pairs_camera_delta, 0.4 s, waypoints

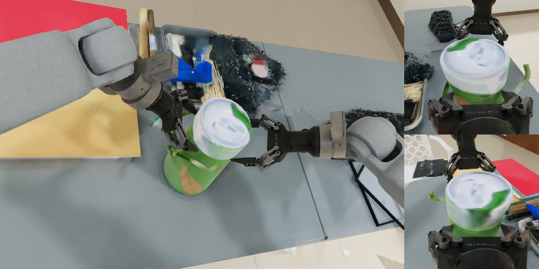R 74 17 788, -96 1 27, 14 -85 51, 93. L -12 -6 759, 50 41 77, 0 88 -47, 93. Camera 811, 40 -43 -81

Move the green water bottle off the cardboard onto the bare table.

R: position x=+10 y=-4 z=-7 rotation rx=+0.9 ry=-2.0 rz=+0.1 grip=+9 | L: position x=+0 y=-11 z=-14 rotation rx=+0.3 ry=+1.6 rz=-0.1 grip=+9
